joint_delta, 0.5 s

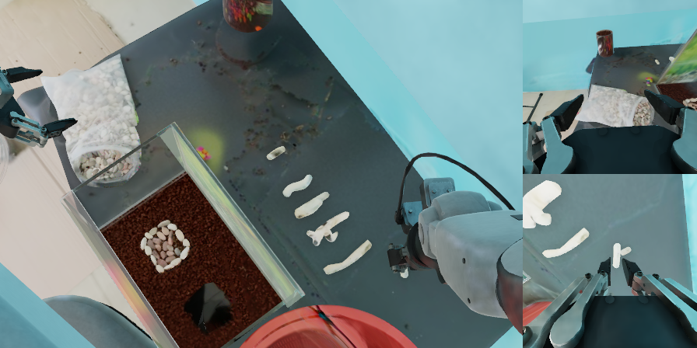R joints 29 66 -129 77 108 -23 -6, 450 -253 17, 0 0 -100, 71 -71 0, 23. L joints 121 -50 -42 -113 -33 -1 7, 299 335 137, 79 -20 -58, -25 -97 0, 100. Camera 145 -198 1096, 25 20 -95, 63 -78 0

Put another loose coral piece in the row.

R495502498494501502499477 L500500500500500500500501
